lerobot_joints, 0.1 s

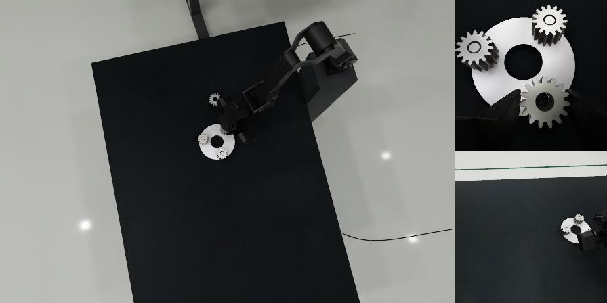R joints 16 125 53 16 0 0, 422 117 50, 53 14 -83, 26 -97 0, 37. Camera 485 378 1185, -4 -15 -99, -97 23 0
{"j1.pos": 15.7, "j2.pos": 125.4, "j3.pos": 53.4, "j4.pos": 15.5, "j5.pos": 0.4, "j6.pos": 0.5, "grip.pos": 43}

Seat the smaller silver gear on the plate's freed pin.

{"j1.pos": 15.7, "j2.pos": 125.8, "j3.pos": 57.1, "j4.pos": 8.9, "j5.pos": 0.3, "j6.pos": 0.5, "grip.pos": 0}
